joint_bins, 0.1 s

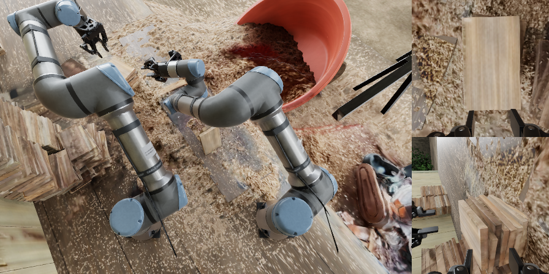R joints -49 -146 -76 16 118 80, 689 309 129, 30 87 -39, -18 -34 -92, 44. L joints -60 -140 -38 -97 84 154, 767 517 177, -4 -14 -99, -83 56 -5, 44. Camera -43 -2 949, 41 1 -91, 0 -100 -2

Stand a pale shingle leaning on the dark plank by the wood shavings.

128 129 128 127 128 128 128 128 128 128 128 128 128 127
